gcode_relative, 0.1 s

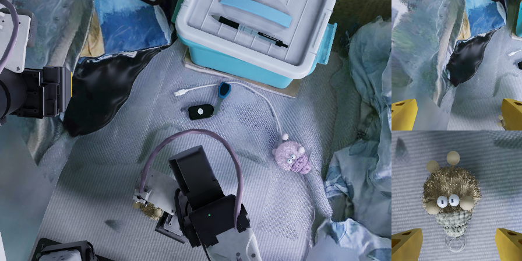R 168 39 71, 3 40 -92, 99 -11 -2, 63. L 259 274 317, 48 11 -87, 21 -98 -1, 74. Camera 114 -18 954, 22 7 -97, 30 -96 0

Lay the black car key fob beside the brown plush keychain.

T1 G91 G1 X10.1 Y2.3 Z-0.3 A-2.1 B2.5 C-8.0 S63.9
T2 G91 G1 X0.0 Y0.0 Z0.0 A0.0 B0.1 C-0.2 S74.0
